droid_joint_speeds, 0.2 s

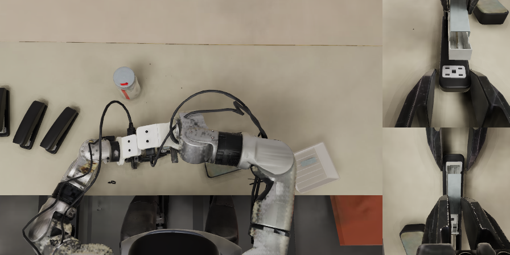R joints -92 -28 72 -5 36 71 53, 243 12 65, -9 16 -98, 99 15 -7, 12. L joints -18 43 -27 8 -24 -5 -57, 235 48 9, 14 -91 -38, -99 -15 0, 29. Camera 153 -2 855, 16 -3 -99, 3 -100 3

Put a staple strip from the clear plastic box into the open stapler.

[0.07, 0.02, 0.00, -0.03, 0.00, 0.03, -0.08, 0.92, 0.00, 0.00, 0.00, 0.00, 0.00, 0.00, 0.00, 1.00]
